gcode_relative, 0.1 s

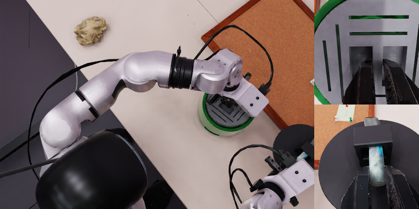R 364 -203 164, 88 4 -47, 5 -100 0, 13. L 351 -10 110, 4 -32 -94, -98 -17 2, 8. Camera 97 -49 931, 13 17 -98, 79 -61 0

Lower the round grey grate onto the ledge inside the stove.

T1 G91 G1 X0.0 Y0.0 Z0.0 A0.0 B0.0 C0.0 S0.0
T2 G91 G1 X0.3 Y0.5 Z-2.9 A0.0 B0.0 C0.0 S0.0
